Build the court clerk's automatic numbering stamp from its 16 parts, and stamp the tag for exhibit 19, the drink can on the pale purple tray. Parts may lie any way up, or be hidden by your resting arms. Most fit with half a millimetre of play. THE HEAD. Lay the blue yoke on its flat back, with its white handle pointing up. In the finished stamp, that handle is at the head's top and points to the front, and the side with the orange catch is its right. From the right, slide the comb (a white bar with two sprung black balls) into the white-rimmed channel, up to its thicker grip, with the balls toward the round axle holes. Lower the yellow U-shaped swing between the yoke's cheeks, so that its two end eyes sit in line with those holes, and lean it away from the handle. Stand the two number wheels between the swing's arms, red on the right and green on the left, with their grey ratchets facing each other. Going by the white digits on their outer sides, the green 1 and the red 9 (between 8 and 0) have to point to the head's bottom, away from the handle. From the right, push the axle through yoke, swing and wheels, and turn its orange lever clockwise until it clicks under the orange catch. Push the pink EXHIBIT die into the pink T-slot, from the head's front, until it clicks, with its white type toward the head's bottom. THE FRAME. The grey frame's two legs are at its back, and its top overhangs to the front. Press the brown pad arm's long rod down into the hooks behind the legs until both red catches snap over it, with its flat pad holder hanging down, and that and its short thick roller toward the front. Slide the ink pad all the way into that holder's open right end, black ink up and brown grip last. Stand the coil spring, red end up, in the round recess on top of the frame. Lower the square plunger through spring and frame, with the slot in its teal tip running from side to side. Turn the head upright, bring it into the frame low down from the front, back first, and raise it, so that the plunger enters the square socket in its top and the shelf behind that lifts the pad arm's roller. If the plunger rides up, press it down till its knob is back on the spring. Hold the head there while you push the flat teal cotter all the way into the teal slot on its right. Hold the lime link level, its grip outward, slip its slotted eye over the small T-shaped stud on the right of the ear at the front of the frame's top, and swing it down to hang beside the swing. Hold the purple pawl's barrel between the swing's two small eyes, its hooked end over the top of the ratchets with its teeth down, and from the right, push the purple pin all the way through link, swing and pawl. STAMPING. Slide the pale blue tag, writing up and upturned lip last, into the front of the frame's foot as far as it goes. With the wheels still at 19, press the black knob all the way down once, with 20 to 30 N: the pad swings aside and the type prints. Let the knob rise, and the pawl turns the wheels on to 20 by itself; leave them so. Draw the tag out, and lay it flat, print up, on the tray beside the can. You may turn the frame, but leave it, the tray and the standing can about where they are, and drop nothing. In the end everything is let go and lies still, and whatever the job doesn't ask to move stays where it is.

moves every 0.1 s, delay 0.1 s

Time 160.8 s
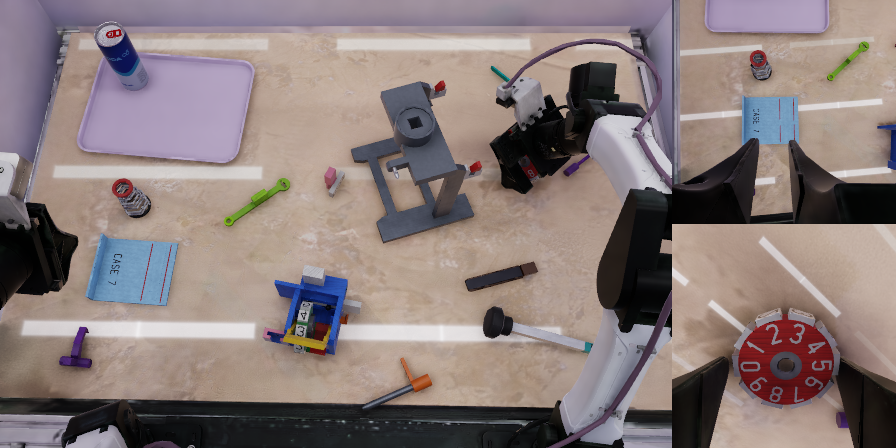C568 R576725369466587536573501568085 L417657311506557582600500493022

R498498508503499500500
R499497508503500500500
R499497508503500500500
R498497508503500500500
R498497507503499500500
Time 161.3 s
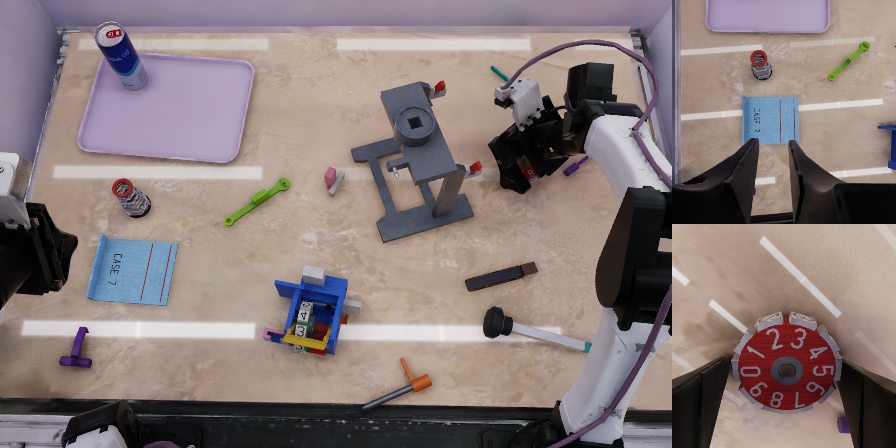C568 R576725369466587536573501568085 L417657311506557582600500493022

R499497506
R499498503
R500498502
hold
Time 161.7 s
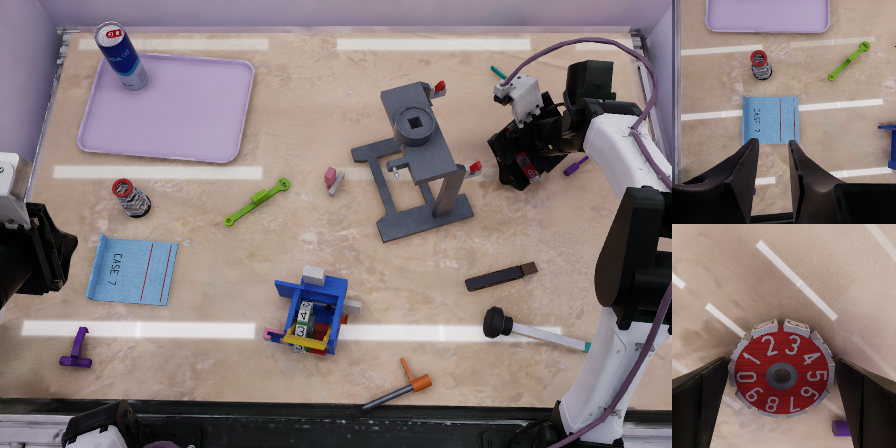C568 R575725371466586538573499568085 L417657311506557582600500493022

R500500500500500500460
R500500499500500500460
R500500499500500500460
R500500499500500500460
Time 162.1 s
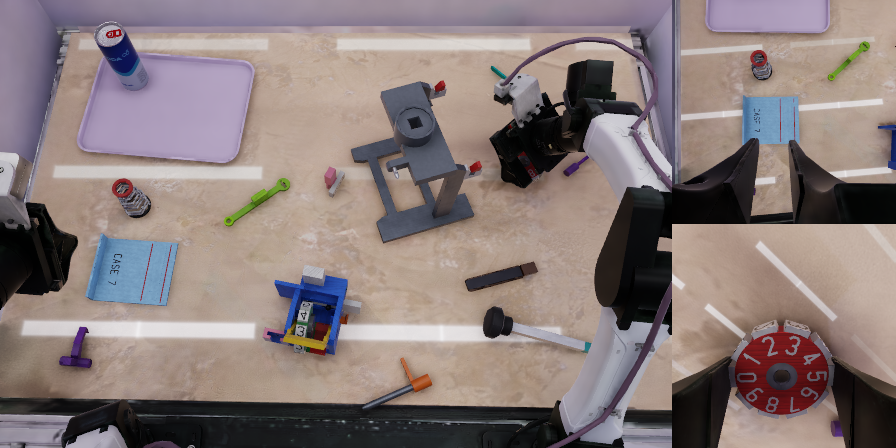C568 R575725371466586538573499568075 L417657311506557582600500493022

R500500499500500500460
R500497497
R500494495
R499491493498500500490
R499488490497500500490
R499481490497500500490
R499475490
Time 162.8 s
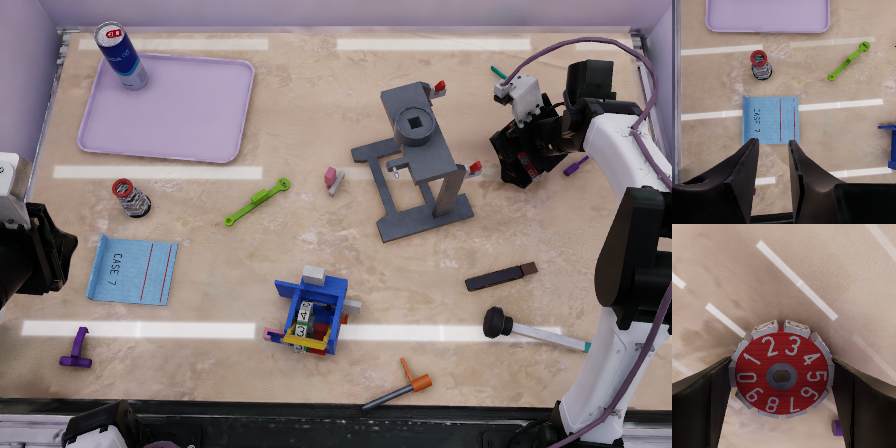C568 R575725370465586536573500568075 L417657311506557582600500493022

R500468498500500500490
R501462505504500500490
R501466506505500499490
R500473502504500500490
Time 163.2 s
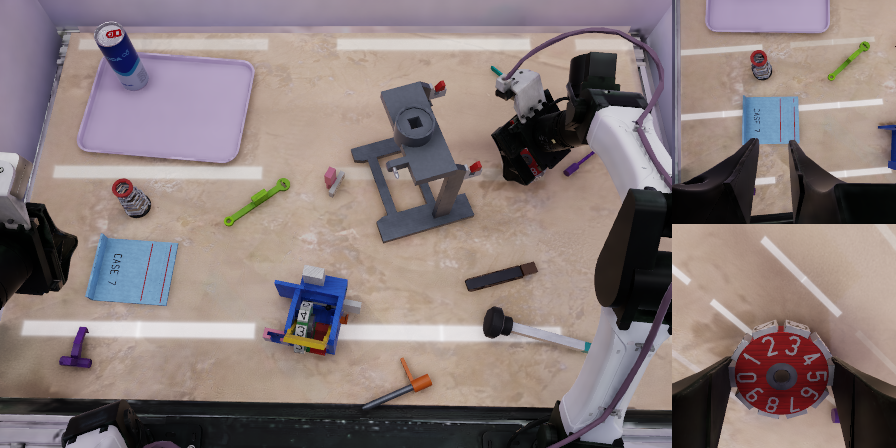C568 R575720371465587536573500568075 L417657311506557582600500493022

R500479498
R500479498
R500479499
R500479499
